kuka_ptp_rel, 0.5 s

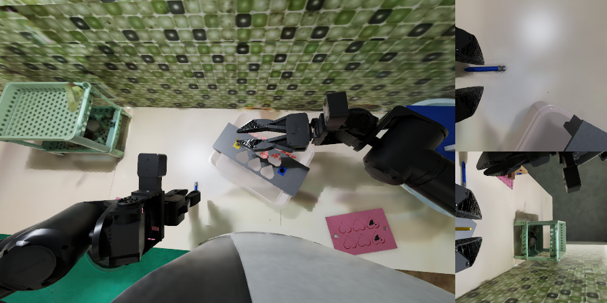R joints -15 -48 47 -114 -30 3 42, 301 45 176, 0 97 -25, 100 0 0, 23. L joints 51 67 -4 -153 93 24 62, 151 192 75, 30 -13 -95, -3 -99 13, 28. Camera 144 44 607, 26 8 -96, 6 -100 -6

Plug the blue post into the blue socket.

R: GRIP(23.1)
L: PTP_REL {A1 -8.31, A2 -6.10, A3 -9.47, A4 2.07, A5 -1.73, A6 4.58, A7 8.74}
L: GRIP(26.9)
